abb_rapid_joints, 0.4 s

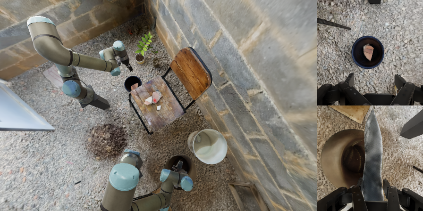R joints 41 -82 137 -143 -91 -68, 345 -580 442, -4 3 -100, -35 94 4, 46. L joints 81 -70 127 -146 -95 -13, 464 429 419, -3 -7 -100, -9 99 -7, 86. Camera 387 -241 1620, 10 16 -98, 84 -54 -1
T_ROB_R: MoveAbsJ [41.5,-82.1,136.6,-143.0,-90.7,-68.5], vmax, fine, tool0;
T_ROB_R: g_MoveTo 46.4;
T_ROB_L: MoveAbsJ [81.3,-70.5,126.9,-145.9,-95.0,-13.0], vmax, fine, tool0;
T_ROB_L: g_MoveTo 86.1;

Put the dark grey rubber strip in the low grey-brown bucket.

T_ROB_R: MoveAbsJ [36.0,-83.0,138.7,-143.3,-91.1,-68.4], vmax, fine, tool0;
T_ROB_R: g_MoveTo 6.7;
T_ROB_L: g_MoveTo 86.6;
